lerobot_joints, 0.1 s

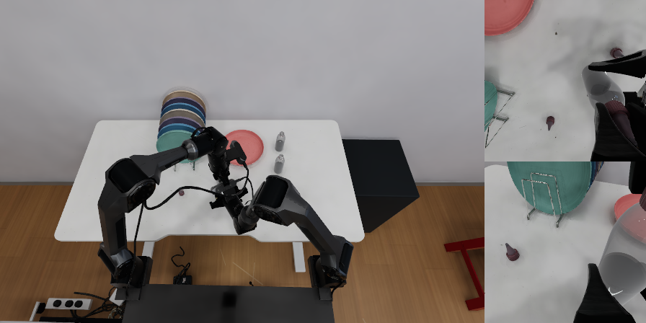R joints 64 130 -47 44 -57 -10, 293 34 102, 80 39 -46, 44 -90 0, 38. L joints -44 114 -87 3 66 21, 295 36 186, 1 0 -100, -91 -41 -1, 21. Camera -152 -47 1011, 53 1 -85, 0 -100 -1
{"right_j1.pos": 63.7, "right_j2.pos": 130.5, "right_j3.pos": -46.7, "right_j4.pos": 43.5, "right_j5.pos": -56.8, "right_j6.pos": -9.6, "right_grip.pos": 38, "left_j1.pos": -43.6, "left_j2.pos": 114.3, "left_j3.pos": -87.2, "left_j4.pos": 3.2, "left_j5.pos": 65.5, "left_j6.pos": 21.3, "left_grip.pos": 21}

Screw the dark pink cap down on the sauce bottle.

{"right_j1.pos": 63.8, "right_j2.pos": 130.4, "right_j3.pos": -46.8, "right_j4.pos": 43.9, "right_j5.pos": -57.0, "right_j6.pos": -9.7, "right_grip.pos": 0, "left_j1.pos": -43.6, "left_j2.pos": 114.3, "left_j3.pos": -86.9, "left_j4.pos": 3.5, "left_j5.pos": 65.2, "left_j6.pos": 58.2, "left_grip.pos": 10}
